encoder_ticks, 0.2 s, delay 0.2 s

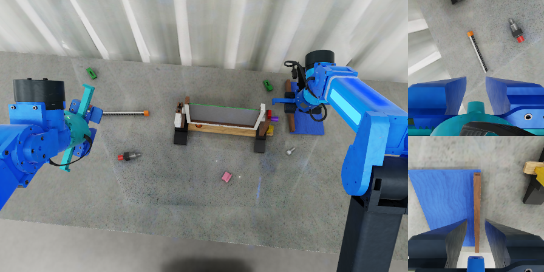R joints 0 143 106 -38 -1 -2, 524 -263 53, 25 -2 -97, 1 100 -2, 26. L joints 1 84 58 -31 0 -69, 370 245 233, 54 0 -84, -79 35 -50, 26. Camera 138 -2 750, 38 2 -92, 4 -100 0
2045,3679,3259,1620,2041,2031,26,2056,3004,2705,1699,2051,1268,26

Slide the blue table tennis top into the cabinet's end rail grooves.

2046,3685,3262,1624,2034,2025,26,2056,3004,2705,1699,2051,1268,25
